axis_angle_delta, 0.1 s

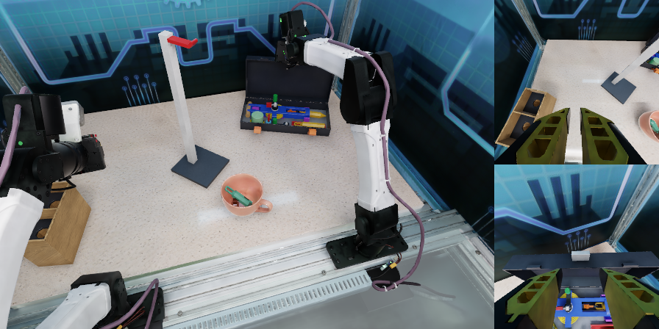R 614 -312 229, 81 -33 -49, -38 -92 -1, 54. L 248 285 277, 77 1 -64, 0 -100 0, 14. Camera -225 73 694, 64 -17 -75, -26 -96 0

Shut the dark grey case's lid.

right position: 1.7 -0.7 -1.2; rotation: -0.23 0.93 0.27 0.6; gripper: 5.4
left position: 0.0 0.0 0.0; rotation: 0.18 -0.82 0.55 0.1; gripper: 1.4
